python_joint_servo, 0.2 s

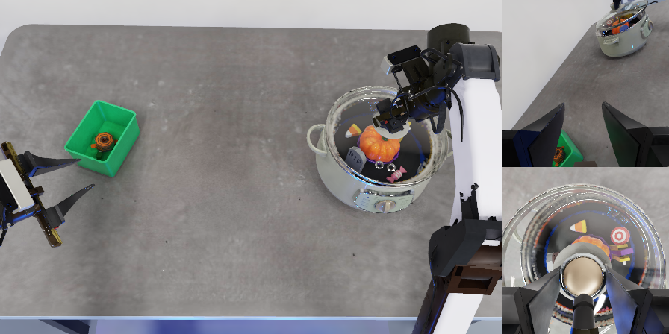R joints -3 115 124 -80 -12 -26, 445 -295 210, 29 17 -94, 42 -91 -4, 45. L joints 18 61 57 -39 61 69, 292 239 277, 61 -71 -35, -78 -45 -44, 42. Camera -39 -15 904, 48 -2 -88, -1 -100 1
right.servo_j([-0.058, 2.004, 2.161, -1.391, -0.213, -0.462])
right.gripper.move(0.045)
left.servo_j([0.323, 1.056, 0.990, -0.679, 1.062, 1.196])
left.gripper.move(0.042)

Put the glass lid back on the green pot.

right.servo_j([-0.048, 1.979, 2.112, -1.307, -0.189, -0.448])
right.gripper.move(0.000)
left.gripper.move(0.043)
